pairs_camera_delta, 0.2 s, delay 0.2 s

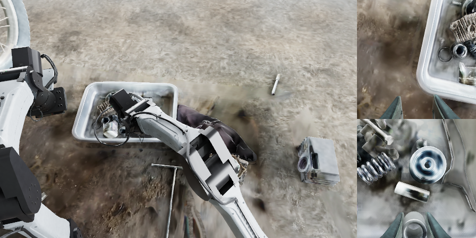R -116 36 942, 0 14 99, 100 0 0, 20. L -363 -29 810, -9 20 97, 97 -19 13, 30. Camera 830, 0 -58 -81

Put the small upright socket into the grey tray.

R: position x=+0 y=+4 z=+15 rotation rx=+1.6 ry=+1.3 rz=-0.1 grip=-5 | L: position x=+0 y=+0 z=+0 rotation rx=+0.1 ry=-0.1 rz=+0.0 grip=-1
